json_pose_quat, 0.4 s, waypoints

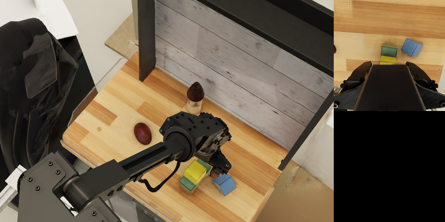R 261 -48 84, 1 0 -100, 6 -100 0, 51. Camera 14 -150 853, 35 25 -90, 58 -82 0
{"arm": {"position": [0.261, -0.048, 0.084], "rotation": [0.002, -1.000, -0.031, -0.005], "gripper": 0.051}}

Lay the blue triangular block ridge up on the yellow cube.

{"arm": {"position": [0.270, -0.074, 0.088], "rotation": [0.003, -0.937, -0.349, -0.004]}}
